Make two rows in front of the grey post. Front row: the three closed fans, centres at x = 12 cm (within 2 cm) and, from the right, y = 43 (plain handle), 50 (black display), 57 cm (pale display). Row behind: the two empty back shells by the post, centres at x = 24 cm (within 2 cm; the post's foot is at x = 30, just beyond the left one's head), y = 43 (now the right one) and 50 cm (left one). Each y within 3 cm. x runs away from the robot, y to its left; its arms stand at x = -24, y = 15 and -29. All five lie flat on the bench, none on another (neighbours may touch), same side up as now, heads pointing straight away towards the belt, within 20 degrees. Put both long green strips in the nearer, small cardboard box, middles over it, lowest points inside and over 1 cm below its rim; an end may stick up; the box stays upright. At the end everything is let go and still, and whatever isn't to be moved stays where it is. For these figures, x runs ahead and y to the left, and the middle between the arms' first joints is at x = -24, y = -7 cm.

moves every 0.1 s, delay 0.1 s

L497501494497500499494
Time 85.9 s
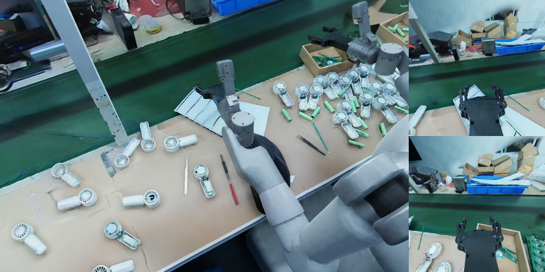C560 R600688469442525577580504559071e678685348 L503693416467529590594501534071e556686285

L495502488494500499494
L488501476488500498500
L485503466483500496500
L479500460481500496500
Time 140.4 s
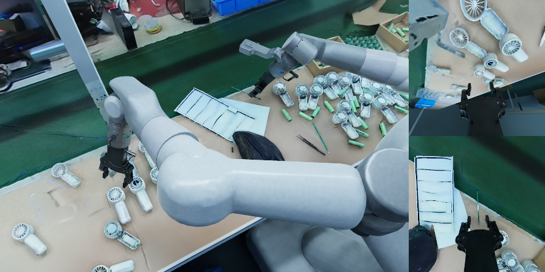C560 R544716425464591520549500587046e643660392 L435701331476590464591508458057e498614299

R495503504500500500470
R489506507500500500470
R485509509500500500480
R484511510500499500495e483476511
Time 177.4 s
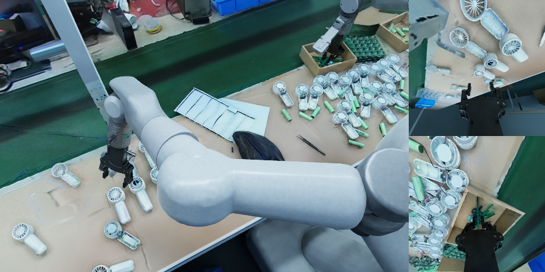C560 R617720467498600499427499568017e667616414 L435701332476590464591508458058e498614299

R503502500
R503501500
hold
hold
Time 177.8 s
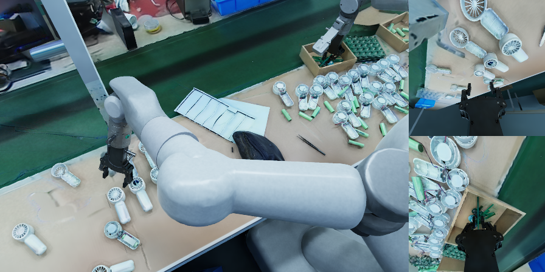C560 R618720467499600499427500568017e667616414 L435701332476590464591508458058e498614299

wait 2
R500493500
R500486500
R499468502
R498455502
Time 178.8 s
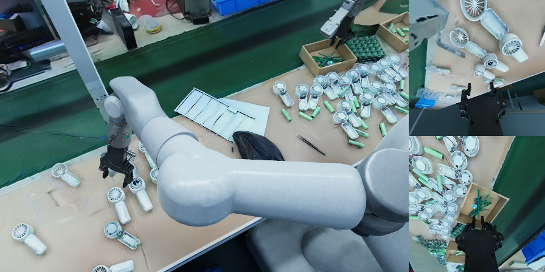C560 R619700467500600499427501568017e672605413 L435701332476590464591508458058e498614299

R497488500e499488498
R497494500e498491499
R499498501
R498498500
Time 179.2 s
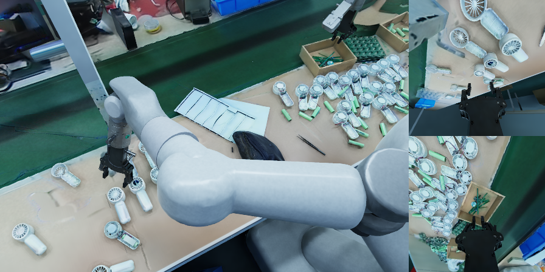C560 R619696468500600499427500568017e672602413 L435701332476590464591508458058e498614299

R498498500
R498498500
R498499500
hold
hold
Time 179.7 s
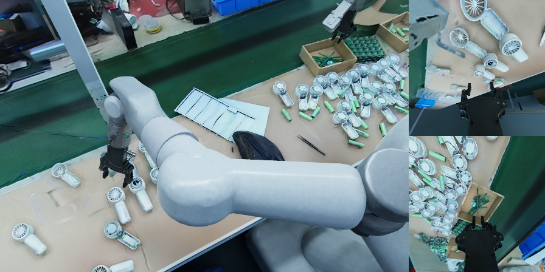C560 R619695468499600499427500568017e672602413 L435701332476590464591508458058e498614299

hold
hold
hold
hold
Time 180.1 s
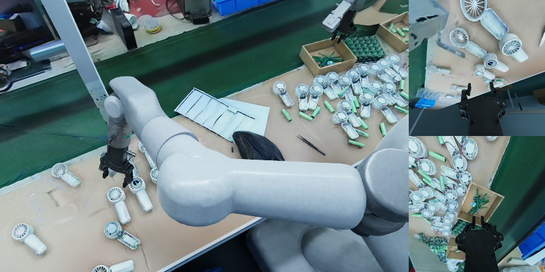C560 R618695468499600499427500568017e672602413 L435701332476590464591508458058e498614299

hold
hold
hold
hold
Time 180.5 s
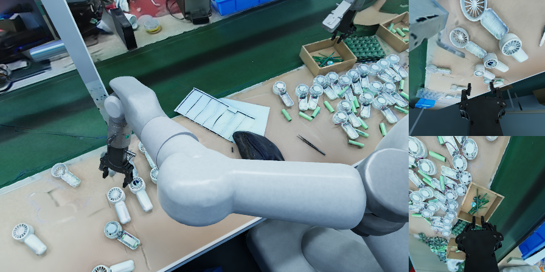C560 R618695467499600499427500568017e672602413 L435701332476590464591508458058e498614299

hold
hold
hold
hold
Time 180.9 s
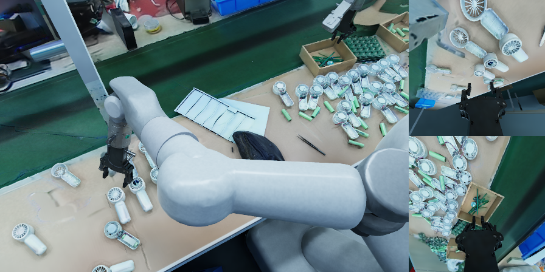C560 R618695468499600499427500568017e672602413 L435701332476590464591508458058e498614299

done
